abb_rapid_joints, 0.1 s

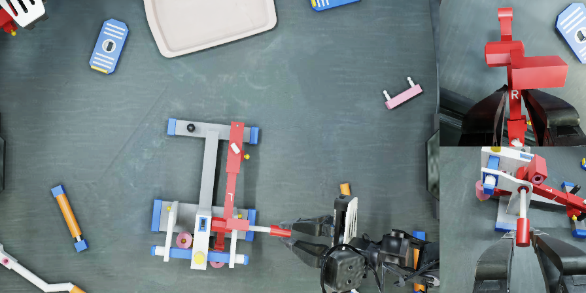R joints 38 0 58 68 -46 -47, -108 -112 88, 13 87 -47, 97 -3 22, 15. L joints 60 -2 34 -5 49 30, 276 295 76, 9 -14 -99, -85 -52 0, 13. Camera 3 6 871, 3 -2 -100, 0 -100 2
T_ROB_R: MoveAbsJ [38.3,0.3,58.1,67.8,-45.8,-47.2], vmax, fine, tool0;
T_ROB_R: g_MoveTo 14.6;
T_ROB_L: MoveAbsJ [59.7,-2.2,34.1,-5.1,49.4,30.4], vmax, fine, tool0;
T_ROB_L: g_MoveTo 12.6;

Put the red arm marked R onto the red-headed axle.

T_ROB_R: g_MoveTo 0.0;
T_ROB_L: MoveAbsJ [54.7,-4.7,25.7,-3.2,60.3,34.0], vmax, fine, tool0;
T_ROB_L: g_MoveTo 0.0;
